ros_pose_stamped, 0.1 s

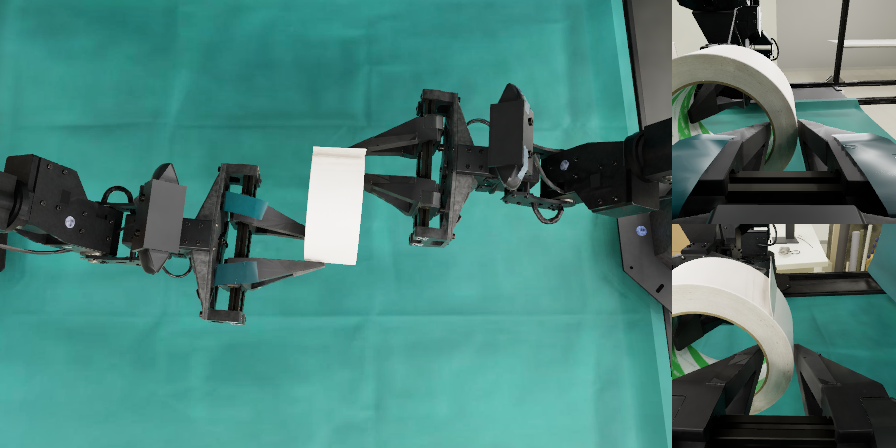R 45 -37 173, 9 100 -1, 100 -9 -1, 20. L -43 4 169, -9 -100 -1, -100 9 0, 20. Camera -151 1 780, 21 -3 -98, -1 -100 3
right_pose: {position: {x: 0.0449, y: -0.0374, z: 0.1729}, orientation: {x: -0.525, y: -0.477, z: -0.518, w: 0.478}}
right_gripper: {position: 0.0202}
left_pose: {position: {x: -0.0434, y: 0.0041, z: 0.1694}, orientation: {x: 0.480, y: -0.525, z: 0.475, w: 0.518}}
left_gripper: {position: 0.0200}

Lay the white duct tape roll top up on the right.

right_pose: {position: {x: 0.0449, y: -0.0373, z: 0.1728}, orientation: {x: -0.525, y: -0.477, z: -0.518, w: 0.478}}
right_gripper: {position: 0.0000}
left_gripper: {position: 0.0000}
